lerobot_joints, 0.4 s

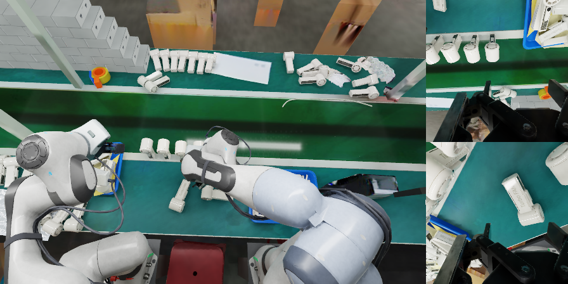R joints 47 -5 -4 -147 48 145 -129, 316 80 160, -13 45 -88, -76 -62 -21, 85. L joints 18 -63 -6 -160 -13 124 20, 344 342 388, 46 2 -89, 1 100 2, 85. Camera 11 -21 1114, 45 0 -89, 3 -100 2
{"right_j1.pos": 47.0, "right_j2.pos": -5.1, "right_j3.pos": -4.5, "right_j4.pos": -146.8, "right_j5.pos": 48.0, "right_j6.pos": 145.2, "right_j7.pos": -128.9, "right_grip.pos": 97, "left_j1.pos": 18.5, "left_j2.pos": -63.3, "left_j3.pos": -5.6, "left_j4.pos": -159.7, "left_j5.pos": -13.3, "left_j6.pos": 123.6, "left_j7.pos": 20.3, "left_grip.pos": 97}

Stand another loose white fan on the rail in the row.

{"right_j1.pos": 50.0, "right_j2.pos": -4.5, "right_j3.pos": 4.1, "right_j4.pos": -149.2, "right_j5.pos": 28.4, "right_j6.pos": 152.0, "right_j7.pos": -112.8, "right_grip.pos": 96, "left_j1.pos": 18.5, "left_j2.pos": -63.3, "left_j3.pos": -5.6, "left_j4.pos": -159.7, "left_j5.pos": -13.3, "left_j6.pos": 123.6, "left_j7.pos": 20.3, "left_grip.pos": 97}
